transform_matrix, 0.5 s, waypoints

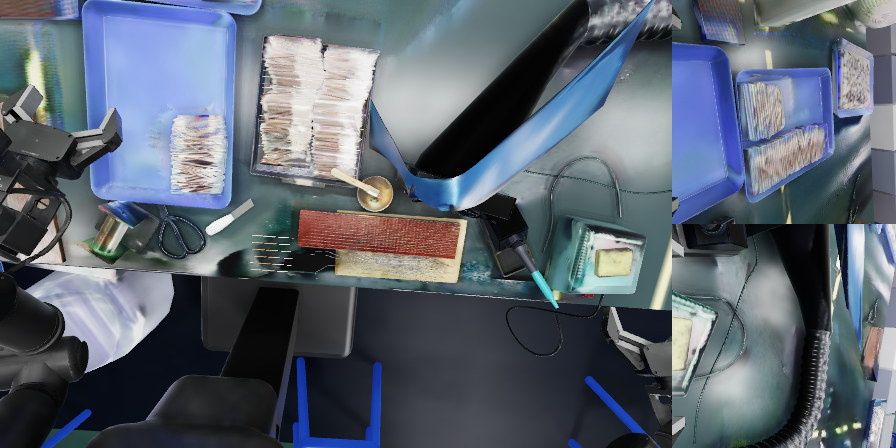R 204 -681 191, 80 16 -58, 26 -96 9, 104. L 457 209 192, 79 -17 -59, -20 -98 2, 107. Camera 447 -154 797, -25 -2 -97, 7 -100 1
right matrix: 0.544 0.256 0.799 0.204 0.221 -0.962 0.158 -0.681 0.810 0.091 -0.580 0.191; gripper: 0.104
left matrix: 0.583 -0.197 0.788 0.457 -0.104 -0.980 -0.168 0.209 0.806 0.016 -0.592 0.192; gripper: 0.107

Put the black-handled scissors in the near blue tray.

right matrix: 0.439 0.749 0.496 0.237 0.665 -0.642 0.382 -0.542 0.605 0.162 -0.780 0.247
